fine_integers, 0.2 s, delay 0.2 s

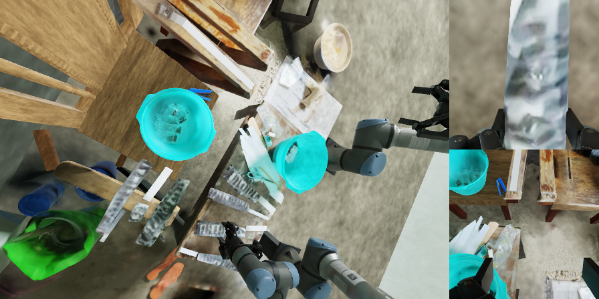R 380 -366 439, 49 -1 -87, 1 -100 2, 88. L 441 255 15, 0 0 -100, -18 98 0, 59. Camera 927 -9 722, -42 -7 -91, -80 -44 40
37956,-36610,43868,30263,284,7930,8758,44069,25512,1464,2773,-31259,70,5915

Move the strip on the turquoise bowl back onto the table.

37955,-36609,43869,30263,284,7931,8760,43983,25538,1299,2774,-31256,71,7227
